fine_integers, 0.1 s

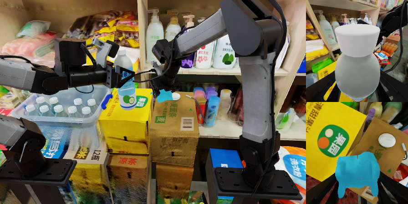R 363 -49 294, 37 21 -91, 48 -88 0, 66. L 248 75 442, 71 -67 -19, -68 -73 1, 61. Camera -319 -54 683, 84 5 -54, 6 -100 0
36273,-4891,29382,-28696,-7379,-6354,6594,24774,7512,44248,19659,-7699,16204,6054

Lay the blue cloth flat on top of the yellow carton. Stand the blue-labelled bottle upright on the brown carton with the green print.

38840,1154,28053,-28419,-8379,-5972,6006,24464,7406,43560,19711,-7963,16011,2078
